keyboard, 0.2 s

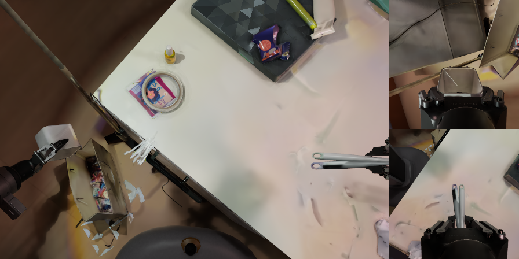R 317 681 53, -19 98 3, 11 -1 99, 19. L -364 1130 129, 44 73 52, -64 66 -39, 77. Camera 882, 2 99 16, 100 -2 0

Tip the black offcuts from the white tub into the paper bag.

R> x19 L> a4 f9 w4 i1 e1 j1 x31
